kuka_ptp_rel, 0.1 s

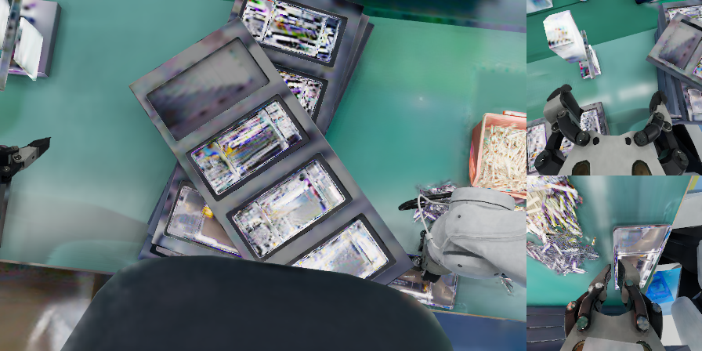R joints 6 -36 -47 -110 146 14 -46, 260 -261 18, -7 1 -100, -99 9 7, 10. L joints 109 -80 -123 -133 53 -30 -62, 356 356 236, 78 -19 -60, -26 -97 -2, 120. Camera 180 -10 1056, 17 2 -99, 11 -99 0

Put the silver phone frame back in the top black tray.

R: PTP_REL {A1 -0.10, A2 -0.15, A3 0.03, A4 0.20, A5 0.04, A6 0.01, A7 0.07}
R: GRIP(10.0)
